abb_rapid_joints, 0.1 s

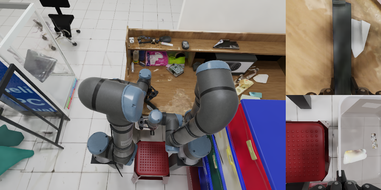R joints -4 -98 -159 -12 84 -4, 176 -34 -53, 10 1 -100, 100 0 10, 3. L joints -105 -103 -129 -38 89 118, 388 19 17, 0 -3 -100, -73 69 -2, 27. Camera -191 44 1034, 52 -1 -86, 2 -100 2
T_ROB_R: MoveAbsJ [-3.7,-98.4,-159.5,-11.7,84.4,-4.0], vmax, fine, tool0;
T_ROB_R: g_MoveTo 3.0;
T_ROB_L: MoveAbsJ [-105.0,-102.7,-128.7,-38.0,88.5,118.0], vmax, fine, tool0;
T_ROB_L: g_MoveTo 27.5;

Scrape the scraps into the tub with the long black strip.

T_ROB_R: g_MoveTo 0.0;
T_ROB_L: MoveAbsJ [-103.2,-99.7,-132.8,-36.2,88.7,111.3], vmax, fine, tool0;
T_ROB_L: g_MoveTo 0.0;
